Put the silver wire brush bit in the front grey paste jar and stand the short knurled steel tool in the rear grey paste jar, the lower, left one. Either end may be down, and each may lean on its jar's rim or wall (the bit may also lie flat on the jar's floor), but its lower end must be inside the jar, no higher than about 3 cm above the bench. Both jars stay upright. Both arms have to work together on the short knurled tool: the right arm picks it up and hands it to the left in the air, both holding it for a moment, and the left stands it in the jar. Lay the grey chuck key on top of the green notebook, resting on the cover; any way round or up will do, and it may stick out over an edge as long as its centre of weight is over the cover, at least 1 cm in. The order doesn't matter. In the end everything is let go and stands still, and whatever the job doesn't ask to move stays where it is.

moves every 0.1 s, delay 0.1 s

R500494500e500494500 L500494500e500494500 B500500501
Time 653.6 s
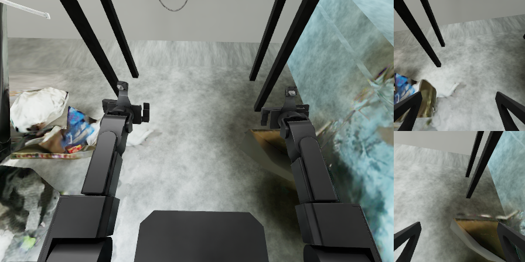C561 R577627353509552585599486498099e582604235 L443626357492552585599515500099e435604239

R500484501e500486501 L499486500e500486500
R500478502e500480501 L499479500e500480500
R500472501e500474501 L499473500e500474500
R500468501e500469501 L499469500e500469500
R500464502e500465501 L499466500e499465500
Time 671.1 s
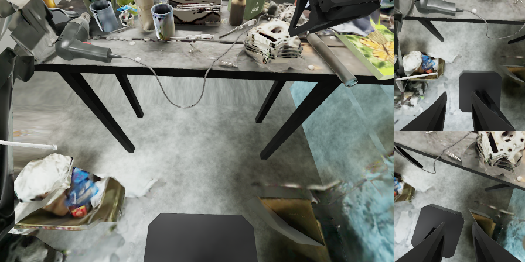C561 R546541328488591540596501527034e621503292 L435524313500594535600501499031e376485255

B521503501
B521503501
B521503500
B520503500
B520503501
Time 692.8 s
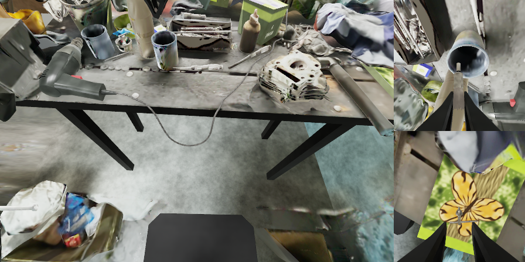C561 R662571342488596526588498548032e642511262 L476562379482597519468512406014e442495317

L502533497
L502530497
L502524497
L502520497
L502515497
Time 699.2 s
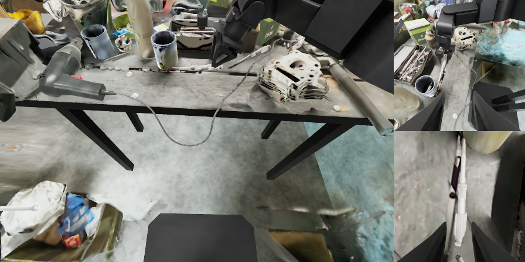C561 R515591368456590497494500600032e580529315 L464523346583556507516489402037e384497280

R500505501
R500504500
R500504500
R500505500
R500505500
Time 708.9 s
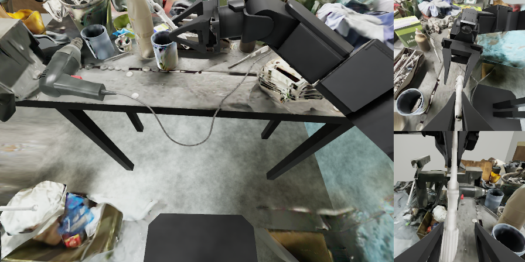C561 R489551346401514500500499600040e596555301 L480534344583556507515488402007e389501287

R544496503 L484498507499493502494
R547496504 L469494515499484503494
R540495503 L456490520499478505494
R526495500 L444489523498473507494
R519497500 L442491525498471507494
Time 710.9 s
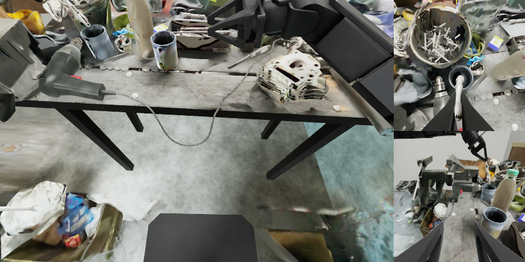C561 R508549346401514501501499600040e608551295 L418544380515576564597501477007e382501277

L509495505
L507495504
L503496502
L500497501
L500497500
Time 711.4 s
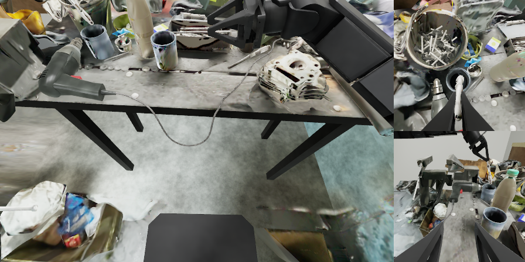C561 R508549346401514501501499600040e608551295 L420543381515575564597501476007e383501279

L500497500
L500498500
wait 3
L499504502499499502494
L498509503498497504494
L500522505498498503494
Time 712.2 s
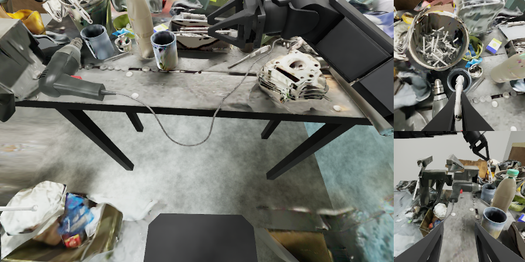C561 R508549346401514501501499600040e608551295 L420543382513575565597502478007e383501279

L502534505498500502494
L499545504497500502494
L498549502496499502494
L500539502497500501494
L501531502
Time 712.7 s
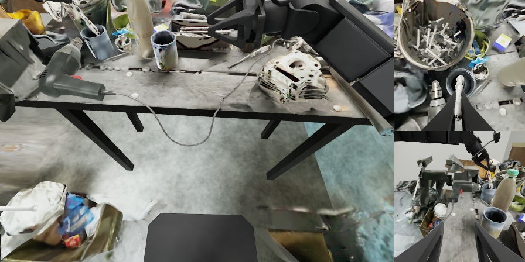C561 R508549346401514501501499600040e608551295 L420556384511576564598503479007e385505283

L499523501
L498520499e500511503
L498517498e500510501
L501516498
L501509499
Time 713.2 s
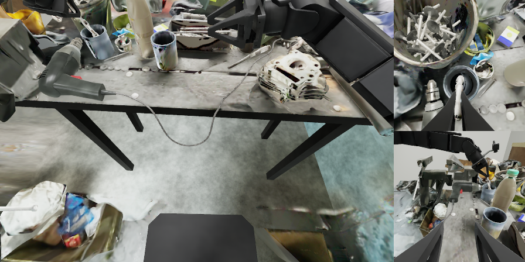C561 R508549346401514501501499600040e608551295 L420564385511577563598504479007e386509285

L501504500
L501504499
L501504499
L501504499
L501504499
L501503499
L501503499
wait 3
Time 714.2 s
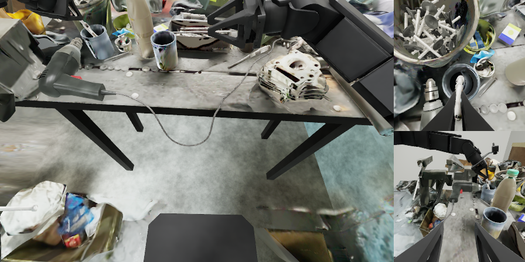C561 R508549346401514501501499600040e608551295 L420565385511577563598504479007e386509285

L501500500500500500530
L501500500500500500530
L501500500500500500524
L500500500500500500505
hold
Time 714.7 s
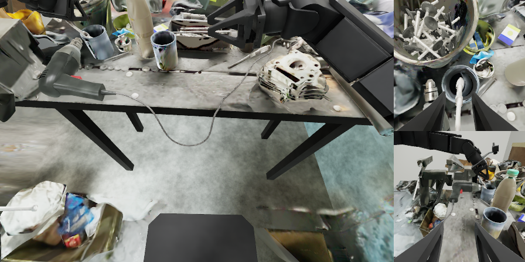C561 R508549346401514501501499600040e608551295 L420565385511577563598504479034e386509285

hold
hold
L500494497
L499487495
L497471491
L495455488
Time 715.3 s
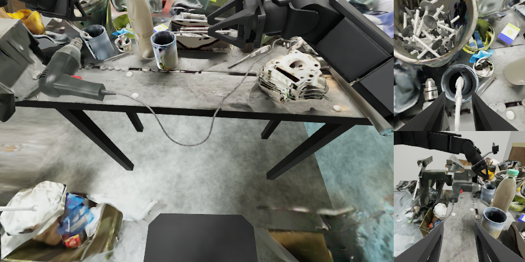C561 R508549346401514501501499600040e608551295 L421564384511578562598504478035e386509285

L491450487
L488457487
L491474489
L493482492
L492490494
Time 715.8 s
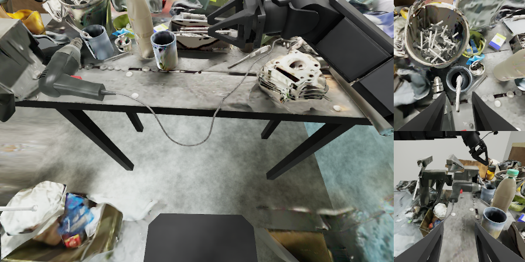C561 R508549346401514501501499600040e608551295 L421547380511577563597505478035e383503280

L490494495e495503493
L490495496e495504493
L490499496
L490503495
L490502495
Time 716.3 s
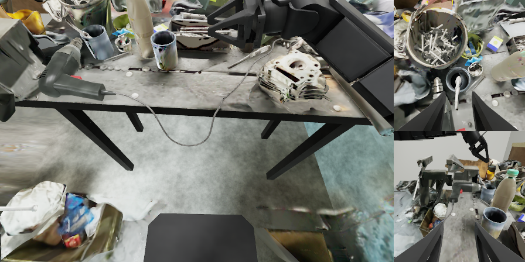C561 R508549346401514501501499600040e608551295 L421544380511576564597504478035e382503279

L492501496
L497501498
hold
hold
hold
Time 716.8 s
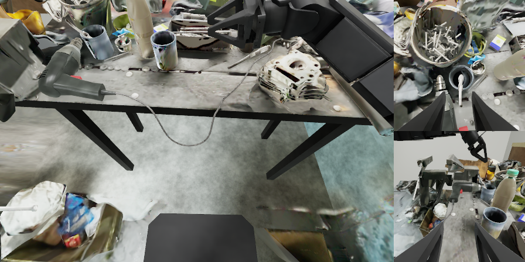C561 R508549346401514501501499600040e608551295 L419544379511576564598504479035e382503278

hold
hold
hold
hold
hold
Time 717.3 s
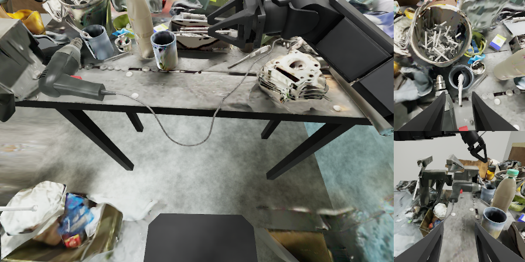C561 R508549346401514501501499600040e608551295 L419545379511576564598504479035e382503278

hold
hold
hold
hold
hold
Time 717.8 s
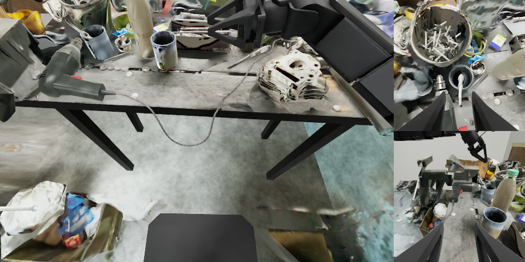C561 R508549346401514501501499600040e608551295 L419545379511576564598504479035e382503278

done
